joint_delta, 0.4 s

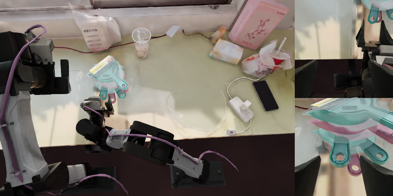R joints 69 130 72 49 73 7, 329 171 85, 100 -7 -5, -7 -100 1, 67. L joints 10 86 111 -86 5 11, 281 275 305, 49 1 -87, -2 -100 -2, 87. Camera -6 -15 873, 38 -2 -92, -5 -100 0

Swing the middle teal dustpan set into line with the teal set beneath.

R494536542497527511501
